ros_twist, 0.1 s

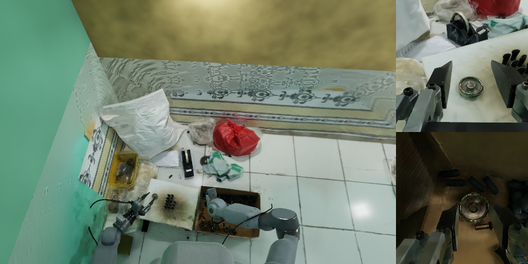R 450 -48 19, 36 10 -93, 26 -97 0, 33. L 416 283 176, 79 -51 -33, -54 -84 0, 44. Camera 53 -2 1568, 49 3 -87, 5 -100 0

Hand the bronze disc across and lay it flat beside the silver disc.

right_twist: {linear: {x: -0.041, y: -0.021, z: 0.137}, angular: {x: 0.00, y: 0.00, z: 0.00}}
right_gripper: {position: 0.000}
left_twist: {linear: {x: 0.000, y: 0.000, z: 0.000}, angular: {x: 0.00, y: 0.00, z: 0.00}}
left_gripper: {position: 0.045}
